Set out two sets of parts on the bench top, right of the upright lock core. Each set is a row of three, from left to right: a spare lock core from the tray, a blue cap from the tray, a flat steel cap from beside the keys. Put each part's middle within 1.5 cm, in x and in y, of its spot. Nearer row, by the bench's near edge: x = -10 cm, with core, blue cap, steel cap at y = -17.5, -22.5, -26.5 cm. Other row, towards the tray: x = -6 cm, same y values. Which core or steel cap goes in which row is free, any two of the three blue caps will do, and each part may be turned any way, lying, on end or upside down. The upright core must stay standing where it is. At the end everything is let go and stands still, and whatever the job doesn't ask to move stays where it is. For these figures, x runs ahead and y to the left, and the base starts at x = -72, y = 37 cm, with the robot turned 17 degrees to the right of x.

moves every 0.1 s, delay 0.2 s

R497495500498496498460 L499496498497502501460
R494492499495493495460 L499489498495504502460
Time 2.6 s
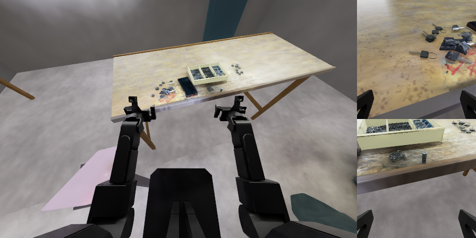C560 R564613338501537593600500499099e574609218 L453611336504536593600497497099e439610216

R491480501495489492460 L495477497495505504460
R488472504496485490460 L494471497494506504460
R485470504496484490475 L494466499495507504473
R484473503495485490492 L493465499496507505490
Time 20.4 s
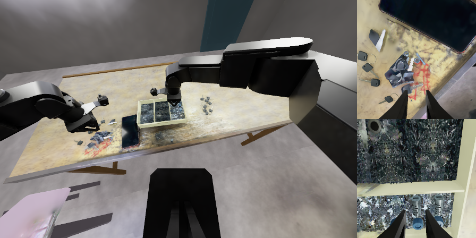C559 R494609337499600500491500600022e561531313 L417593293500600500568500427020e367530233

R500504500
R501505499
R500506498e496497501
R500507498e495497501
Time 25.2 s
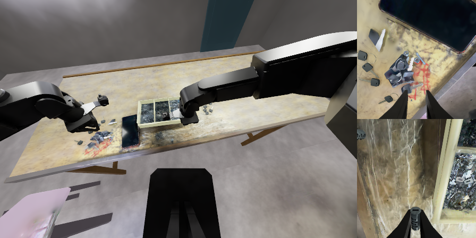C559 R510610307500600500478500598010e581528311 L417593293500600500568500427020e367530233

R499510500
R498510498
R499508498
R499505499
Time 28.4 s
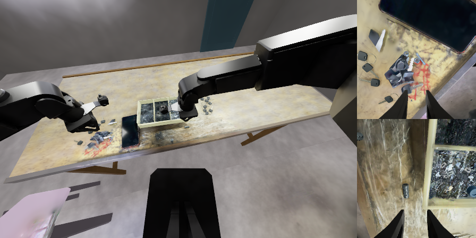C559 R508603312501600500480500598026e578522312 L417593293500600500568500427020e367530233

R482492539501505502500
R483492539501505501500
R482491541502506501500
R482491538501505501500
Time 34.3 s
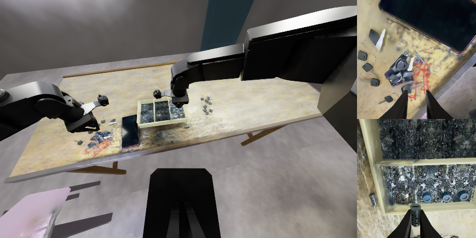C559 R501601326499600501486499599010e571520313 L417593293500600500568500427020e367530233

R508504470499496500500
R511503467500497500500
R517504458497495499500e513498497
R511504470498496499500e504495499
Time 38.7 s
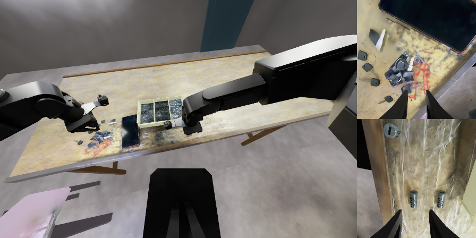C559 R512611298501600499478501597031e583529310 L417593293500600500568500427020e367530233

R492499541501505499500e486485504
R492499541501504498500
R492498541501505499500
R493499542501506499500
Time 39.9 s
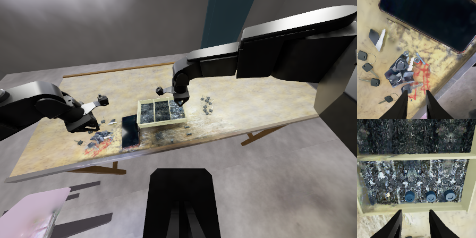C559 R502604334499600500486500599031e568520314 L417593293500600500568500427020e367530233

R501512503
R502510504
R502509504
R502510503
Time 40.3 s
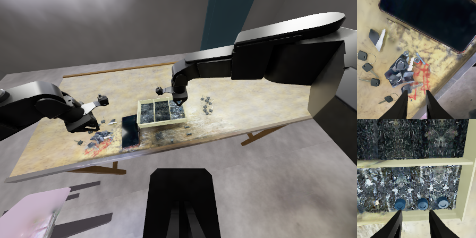C559 R500607337498600500487500599031e566522314 L417593293500600500568500427020e367530233

R502510503
R503509502
R503506501
R503504500
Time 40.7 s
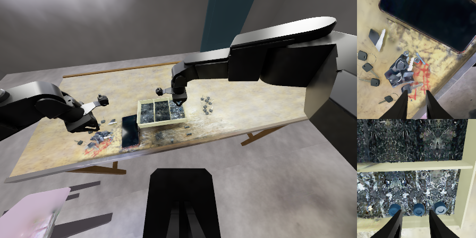C559 R500609338498600500487500599031e564524314 L417593293500600500568500427020e367530233

R503503500
R503503500
R502502500
hold
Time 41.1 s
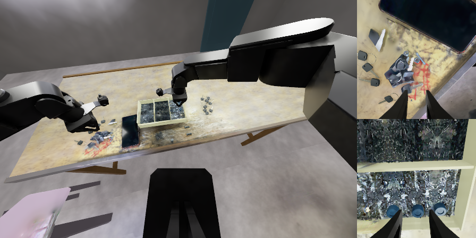C559 R500610338499600500487500599031e563524314 L417593293500600500568500427020e367530233

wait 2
R501502501500501500495
R501504502500501500495
R501505502
R500505501
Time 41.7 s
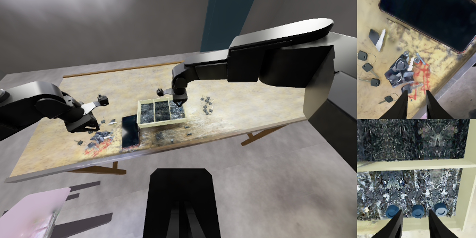C559 R501611338499600500487500599030e563524314 L417593293500600500568500427020e367530233

R500505500
R500505500
R500503500
hold
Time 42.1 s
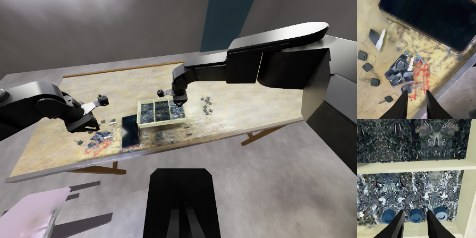C559 R501613339499600500488500599026e563526314 L417593293500600500568500427020e367530233

hold
hold
hold
R500500500500500500482
R500500500500500500482
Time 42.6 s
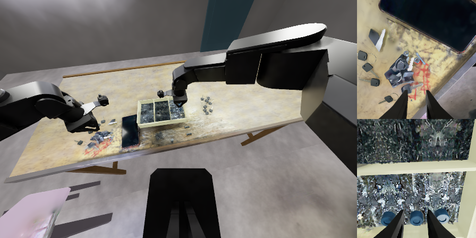C559 R501614339499600500488500599026e563526314 L417593293500600500568500427020e367530233

R500500500500500500493
hold
hold
hold
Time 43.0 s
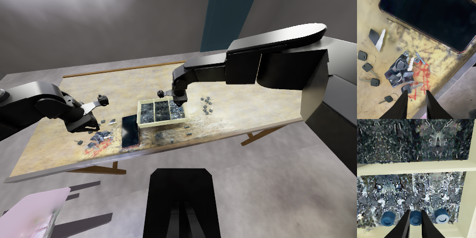C559 R501614339499600500488500599013e563526314 L417593293500600500568500427020e367530233

R500497500500500500504
R500494500
R500485500
R499478500
R506466490501498501500
R513460479501497501500
R520473469499496502500
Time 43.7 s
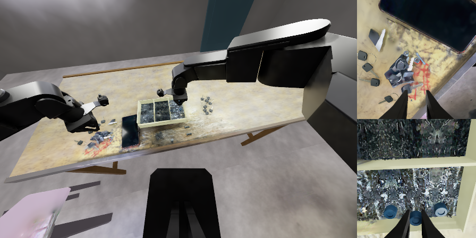C559 R501610338501600500488500599013e564524314 L417593293500600500568500427020e367530233

R520488466499496502500
R519497463498495502500
R520498463499495501500
R522499463499496500500
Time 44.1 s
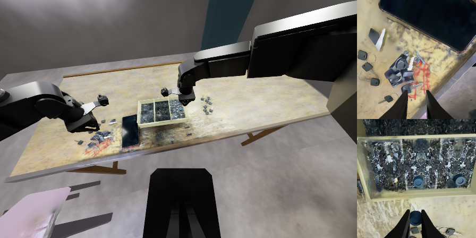C559 R509602329500600501485499599013e576518312 L417593293500600500568500427020e367530233

R523500462498495500500
R521510465499495501500e526511491
R519518468499496500500e522517492
R516522468496497500500
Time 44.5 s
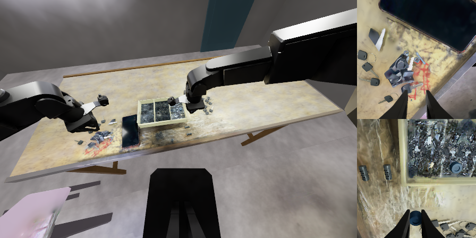C559 R517602318500600502481498598013e585519310 L417593293500600500568500427020e367530233

R509511480498497501500
R505510491
R503513497
R503517495
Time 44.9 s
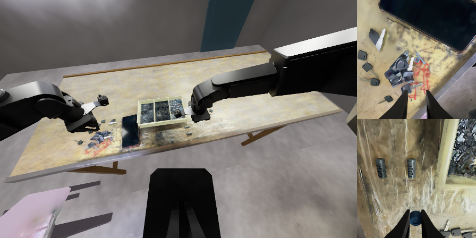C559 R521609311500600501477499597013e590524308 L417593293500600500568500427020e367530233

R503515497
R503511501
R502509501
R501508500
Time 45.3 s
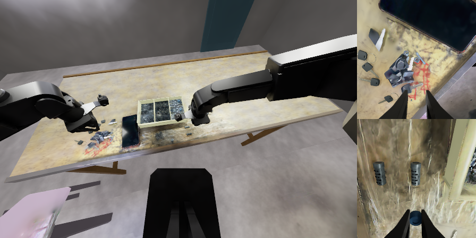C559 R522614309499600500476499597013e590528308 L417593293500600500568500427020e367530233

R500508499
R500508499
R501508499
R501505499
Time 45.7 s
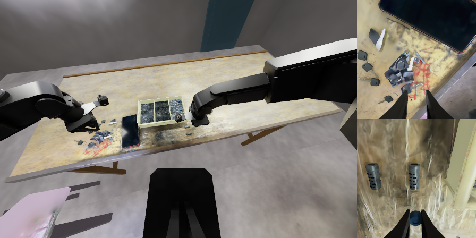C559 R522617309499600500477499597013e590529308 L417593293500600500568500427020e367530233

hold
hold
hold
R500500500500500500515
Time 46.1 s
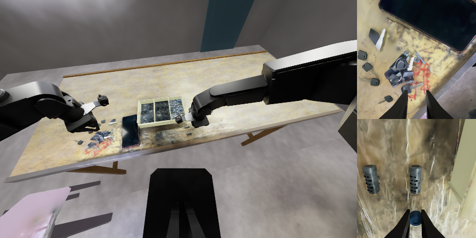C559 R522619309499600500477500597013e589530308 L417593293500600500568500427020e367530233

R500500500500500500515
R500500500500500500510
hold
hold
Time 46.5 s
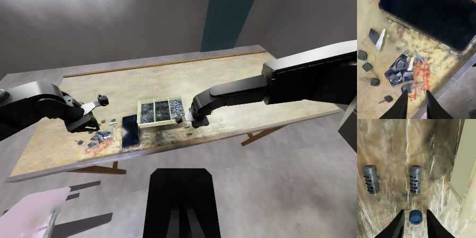C559 R522619309499600500477500597025e589530308 L417593293500600500568500427020e367530233

hold
R500496500
R500492500
R499481500
R499472500
R493457509501500501500
R488449516501502502500
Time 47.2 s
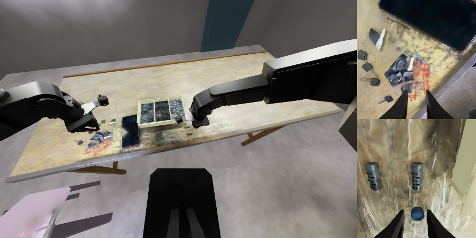C559 R523617309501600499477501597026e589529308 L417593293500600500568500427020e367530233

R481462528502502502500
R477481531502502502500
R477494533501503501500
R480495533500504501500
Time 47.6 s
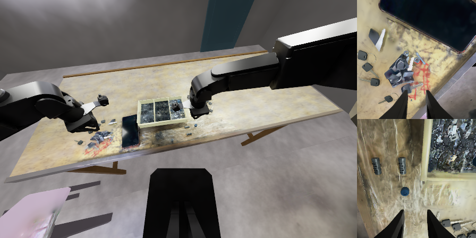C559 R520604314501600500479500598026e589520308 L417593293500600500568500427020e367530233

R479494537501505501500
R478494536501504501500
R477494536501504501500
R479493536501505501500
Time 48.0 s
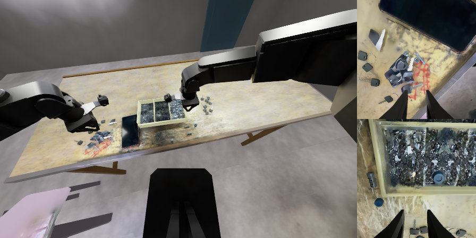C559 R510604327501600500482501598026e577520312 L417593293500600500568500427020e367530233

R482493533501505501500
R487494524501504502500
R492501516500503502500
R495507510
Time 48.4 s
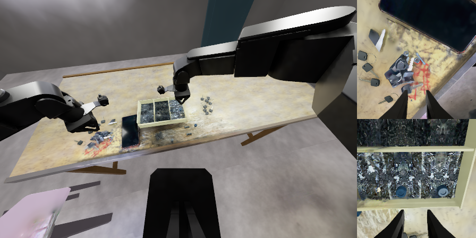C559 R503604337502600500484500599026e567520314 L417593293500600500568500427020e367530233

R495510507
R496510504
R497507504
R498506505
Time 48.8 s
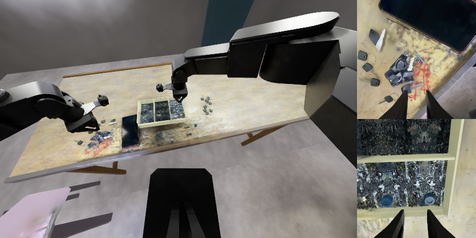C559 R501606341500600500487500599026e563522314 L417593293500600500568500427020e367530233

R499506504
R499507503
R499507503e498509499
R500505502e500507499
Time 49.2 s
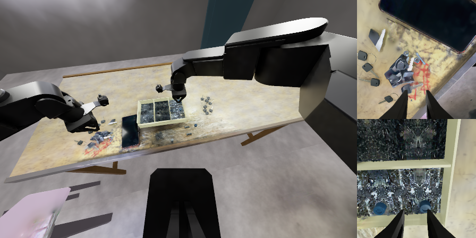C559 R500609343500600500487500599026e561524314 L417593293500600500568500427020e367530233

R497501500
R497496501
R497495501
R497495501
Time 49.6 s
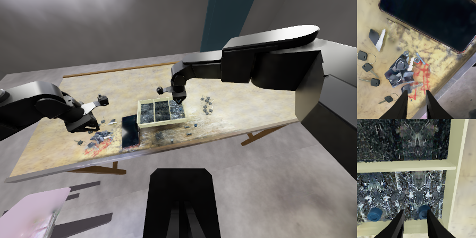C559 R500612343501600500487500599026e560527314 L417593293500600500568500427020e367530233

R497495501
R498496501
R499498500
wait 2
R500499503
R500500505
R500502508
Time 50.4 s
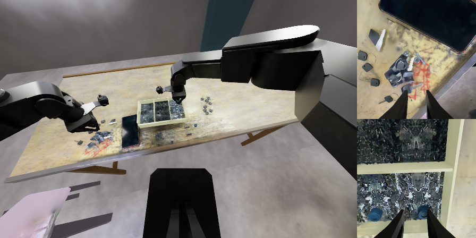C559 R500611343500600500487500599026e560527314 L417593293500600500568500427020e367530233

R500504508
R501504507
R502506504
R502508502
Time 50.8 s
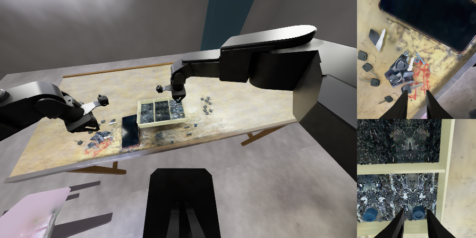C559 R499611345499600500487500599026e558527314 L417593293500600500568500427020e367530233

R502508500
R502507499
R502505499
R502505499
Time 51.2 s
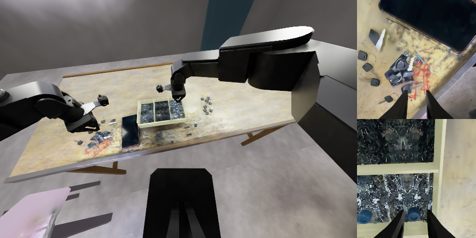C559 R499612346499600500487500599026e558527314 L417593293500600500568500427020e367530233

R501504499
R501502500
hold
hold
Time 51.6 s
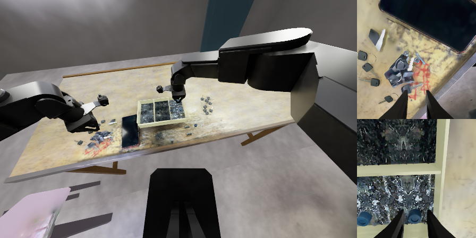C559 R499613346499600500487500599026e558528314 L417593293500600500568500427020e367530233

hold
R500500500501501500482
R500499500501501500482
R500499498500499500492
hold
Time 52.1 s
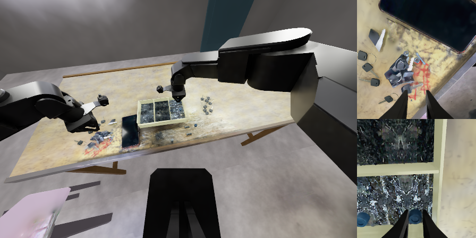C559 R499613346500600501488499599016e558528314 L417593293500600500568500427020e367530233

hold
hold
R500496499500500500504
R500493499
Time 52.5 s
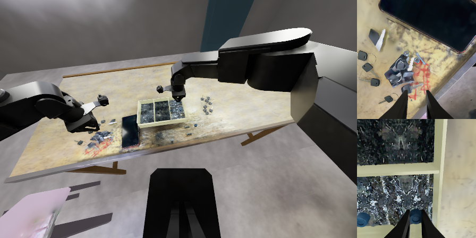C559 R499613346500600501488499599013e558528314 L417593293500600500568500427020e367530233

R500485500
R500476502
R508468491
R515465476501499502500
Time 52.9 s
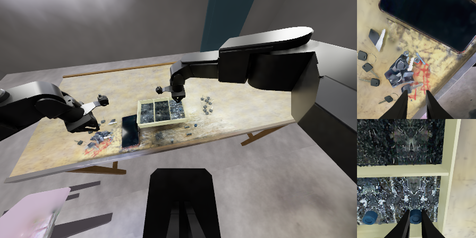C559 R499611345501600500486500599013e559526314 L417593293500600500568500427020e367530233

R518477464499496503500
R515490462498496502500
R512496461498496502500
R507497474499497502500
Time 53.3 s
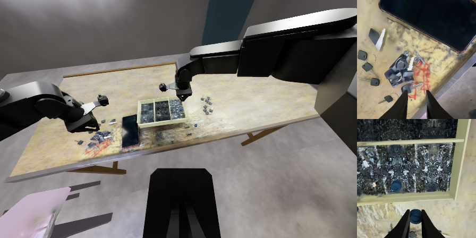C559 R505602339501600502487498599013e570520313 L417593293500600500568500427020e367530233

R511498475
R514499473500498500500
R518500463499496500500
R513502474
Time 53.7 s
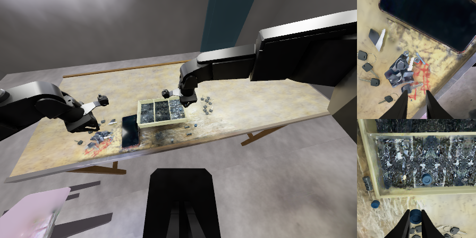C559 R509601328500600501485499599013e578520312 L417593293500600500568500427020e367530233

R512502472498497500500
R515502470
R520502464499498500500
R514503473e513496495
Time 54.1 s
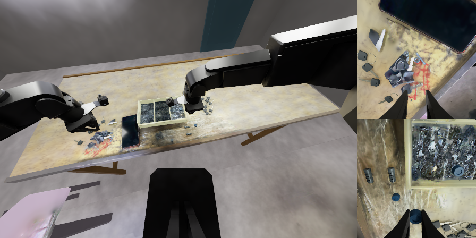C559 R514601318500600501481499598013e585520310 L417593293500600500568500427020e367530233

R511509474498497501500e509500496
R514513475
R516514473499498500500
R512512479
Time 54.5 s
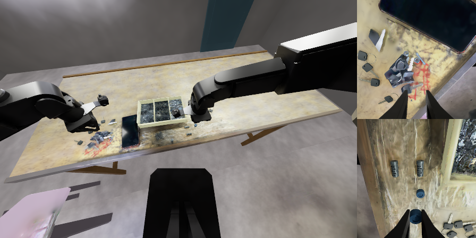C559 R520603307500600501479499598013e591521308 L417593293500600500568500427020e367530233

R504515489
R500516499
R502520498
R503518501
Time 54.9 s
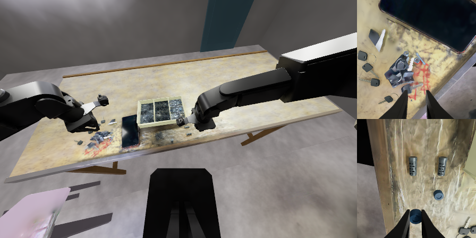C559 R524608300499600501476499597013e594524306 L417593293500600500568500427020e367530233

R501514503
R500512503
R500511503
R500511503e500512498
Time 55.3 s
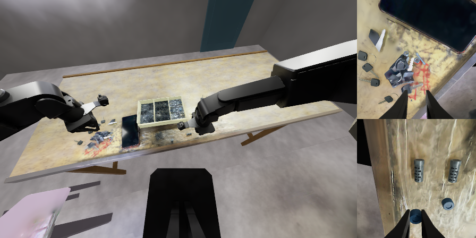C559 R524614299499600500476500597013e594529306 L417593293500600500568500427020e367530233

R500510503e501513498
R499510503
R499504506
R499501507
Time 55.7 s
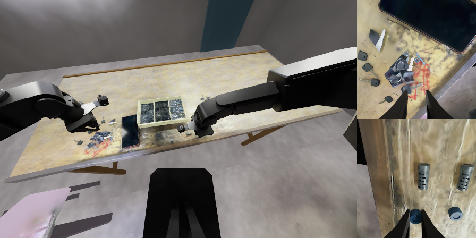C559 R525618298500600499476501597013e594532305 L417593293500600500568500427020e367530233

R498501505
R498501505
R499501505
R499500504
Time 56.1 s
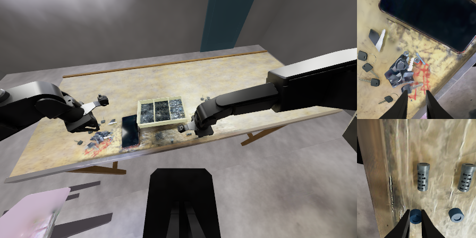C559 R525619298500600499476501597013e594533305 L417593293500600500568500427020e367530233

R499500503
hold
hold
hold
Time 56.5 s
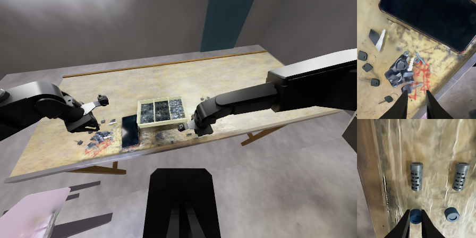C559 R525619299500600500477500597013e594533305 L417593293500600500568500427020e367531233

hold
R499500500500500500520 L498509506499501501500
R499500500500500500520 L497519513
R500497500500499500513 L498530518500500500500
R500493500 L498535515499501499500e505513517
